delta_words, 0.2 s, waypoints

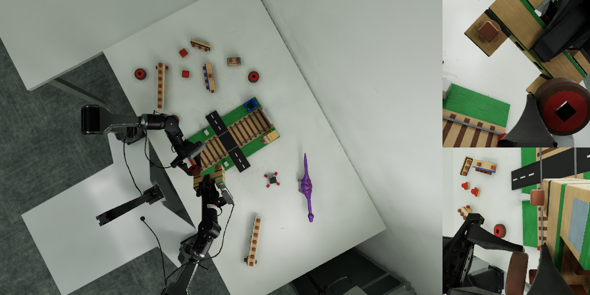R -45 1140 -82, -4 68 73, 38 69 -62, 31. L -106 1138 -37, 38 48 -79, -68 -43 -60, 51. Camera 1331, 0 100 4, 100 0 0

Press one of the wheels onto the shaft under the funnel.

R right 0 tipleft 1 close 31 L right 1 down 6 near 3 tipaway 0 close 41
